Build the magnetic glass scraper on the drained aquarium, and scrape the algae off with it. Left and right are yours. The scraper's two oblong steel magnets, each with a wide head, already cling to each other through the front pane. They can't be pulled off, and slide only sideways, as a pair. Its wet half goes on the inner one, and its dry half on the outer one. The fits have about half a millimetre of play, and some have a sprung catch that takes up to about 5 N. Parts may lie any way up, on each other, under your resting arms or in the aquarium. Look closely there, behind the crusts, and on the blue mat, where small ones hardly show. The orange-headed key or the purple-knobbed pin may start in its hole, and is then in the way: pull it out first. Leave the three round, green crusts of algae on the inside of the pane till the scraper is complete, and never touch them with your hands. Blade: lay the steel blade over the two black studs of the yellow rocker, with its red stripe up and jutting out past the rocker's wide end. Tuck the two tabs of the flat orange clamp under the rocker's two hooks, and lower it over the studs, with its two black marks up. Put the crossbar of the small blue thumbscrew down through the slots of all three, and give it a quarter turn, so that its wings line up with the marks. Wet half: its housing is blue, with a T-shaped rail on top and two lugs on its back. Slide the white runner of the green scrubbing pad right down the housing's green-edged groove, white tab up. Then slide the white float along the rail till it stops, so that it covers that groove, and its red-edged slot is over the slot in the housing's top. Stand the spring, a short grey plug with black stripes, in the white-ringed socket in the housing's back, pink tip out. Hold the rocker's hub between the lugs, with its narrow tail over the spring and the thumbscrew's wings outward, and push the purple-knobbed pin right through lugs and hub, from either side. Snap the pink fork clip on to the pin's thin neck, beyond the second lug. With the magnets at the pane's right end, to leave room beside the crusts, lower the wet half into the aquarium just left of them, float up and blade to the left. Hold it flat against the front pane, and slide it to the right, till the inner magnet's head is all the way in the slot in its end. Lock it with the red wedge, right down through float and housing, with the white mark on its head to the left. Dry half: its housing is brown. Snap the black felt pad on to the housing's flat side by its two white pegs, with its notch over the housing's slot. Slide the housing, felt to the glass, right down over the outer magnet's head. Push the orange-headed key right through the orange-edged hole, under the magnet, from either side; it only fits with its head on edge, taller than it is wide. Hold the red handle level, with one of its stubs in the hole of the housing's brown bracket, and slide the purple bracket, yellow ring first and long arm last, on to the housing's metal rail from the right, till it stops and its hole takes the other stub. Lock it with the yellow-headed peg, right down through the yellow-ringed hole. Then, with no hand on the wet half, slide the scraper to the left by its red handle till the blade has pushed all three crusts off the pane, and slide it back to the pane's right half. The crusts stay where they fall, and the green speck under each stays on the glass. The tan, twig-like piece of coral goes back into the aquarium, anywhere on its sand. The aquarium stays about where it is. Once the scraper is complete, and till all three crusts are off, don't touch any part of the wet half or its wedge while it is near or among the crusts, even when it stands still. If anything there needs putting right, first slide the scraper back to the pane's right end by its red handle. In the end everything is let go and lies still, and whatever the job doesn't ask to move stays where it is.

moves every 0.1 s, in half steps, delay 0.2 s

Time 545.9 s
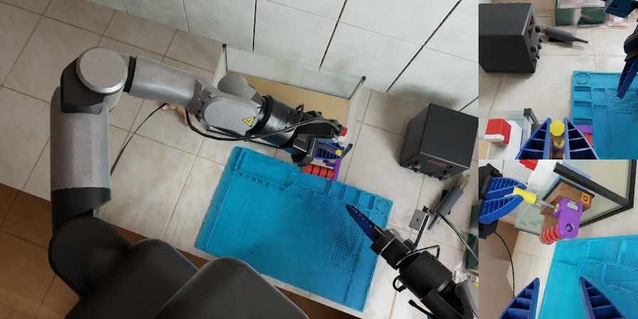C574 R564737288438523575546588511038e592676191 L557725317582554479474502403012e440660329

hold
L500504500
L500506500
L500510500
L500512500
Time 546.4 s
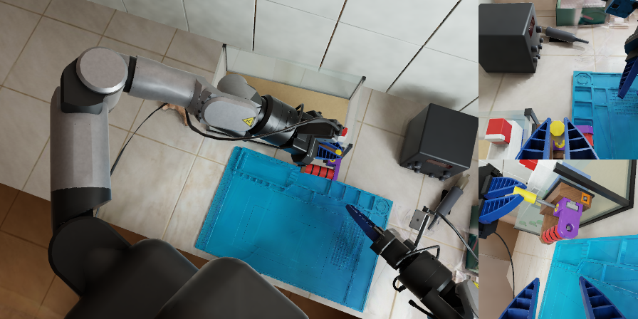C574 R564737288438523575546588511038e592676191 L557725317582554479474502403012e440660329

L500508500
L500508500
L500510500
L500510500
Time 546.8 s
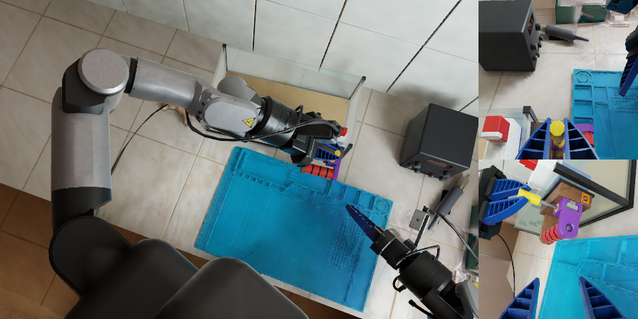C574 R564737288438523575546588511038e592676191 L557727317582554479474502403012e440661329

L500510500
L500508500
L500508500
L500510500
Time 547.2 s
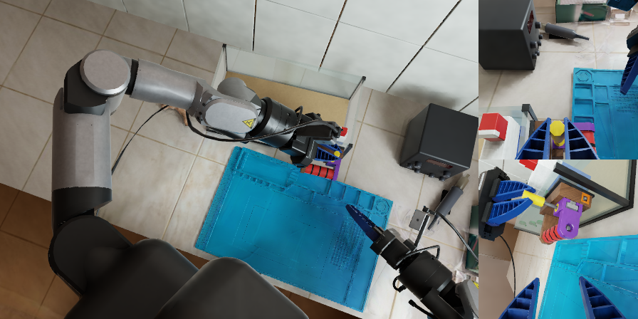C574 R564737288438523575546588511038e592676191 L557728317582554479474502403012e440662329

L500512500
L500512500
L500508500
L500508500
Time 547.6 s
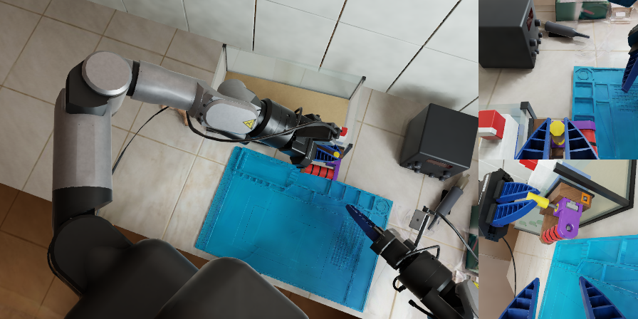C574 R564737288438523575546588511038e592676191 L557730317582554479474502403012e440664329

L500510500
L500510500
L500510500
L500508500
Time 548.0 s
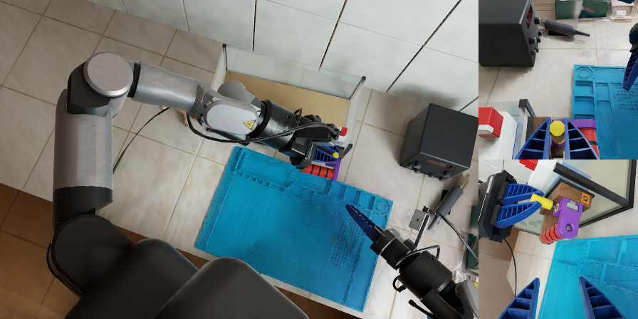C574 R564737288438523575546588511038e592676191 L557732317582554479474502403012e440665329

L500508500
L500510500
L500512500
L500512500
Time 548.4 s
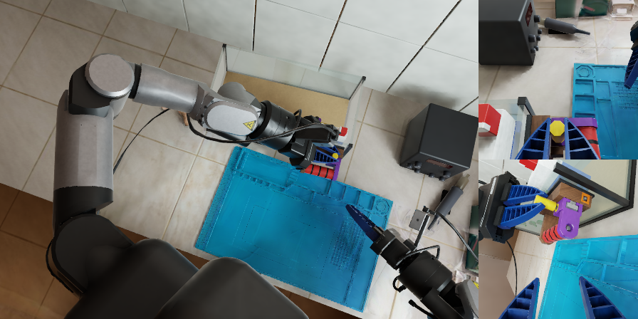C574 R564737288438523575546588511038e592676191 L557733317582554479474502403012e440666329

L500508500
L500500500
hold
hold
